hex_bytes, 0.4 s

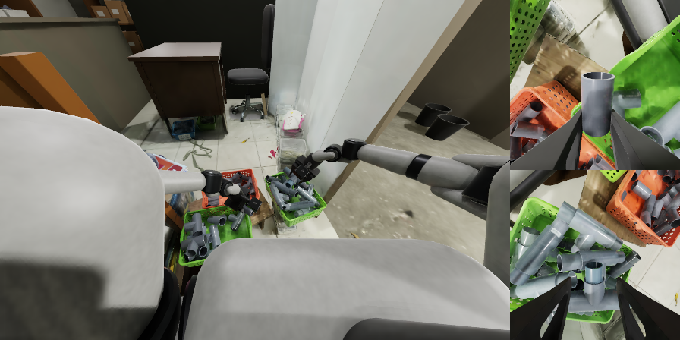R 188 490 421, -42 91 0, -68 -31 67, 50. L -45 574 316, 25 97 -3, -52 11 -85, 29. Base. Camera 700, 1 72 69, 100 -1 0

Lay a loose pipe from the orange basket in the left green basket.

8008008008008008006CF8DA9C97F37EF88DB4CFFF800800800
